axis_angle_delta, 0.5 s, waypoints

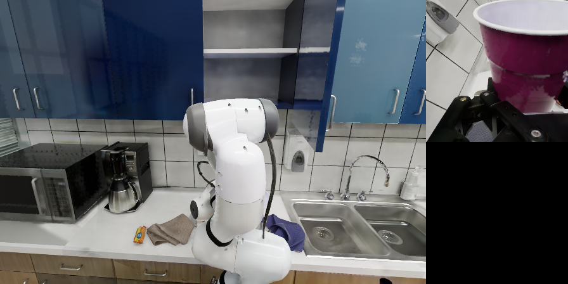R 435 -102 200, 59 -75 -30, -72 -32 -61, 69. Camera -463 37 781, 95 6 -29, 7 -100 0

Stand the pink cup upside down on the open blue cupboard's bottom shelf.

position: 3.5 3.3 11.0; rotation: 0.64 -0.77 0.01 39.2; gripper: 6.9
